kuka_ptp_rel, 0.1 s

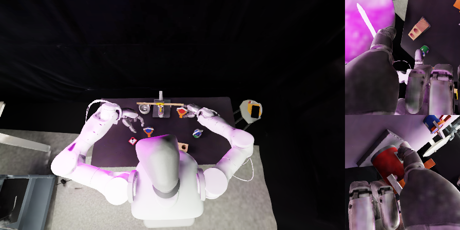R joints 83 -49 -20 82 -65 -11 9, 508 -127 115, -5 63 -78, -100 -8 0, 47, tips -46 -70 196, -44 -133 201, -24 -81 96, -2 -80 90, 17 -88 80. L joints 111 -71 -16 103 -80 45 29, 338 189 285, -60 -29 -75, 74 -57 -36, 53, tips -48 66 189, -47 135 195, -24 86 93, -4 87 86, 15 92 76. Camera 41 -14 1267, 36 -2 -93, -3 -100 2

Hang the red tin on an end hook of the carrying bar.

R: PTP_REL {A1 -0.05, A2 0.73, A3 0.19, A4 -1.31, A5 0.26, A6 0.44, A7 0.51}
R: GRIP(0.0)
L: GRIP(55.9)
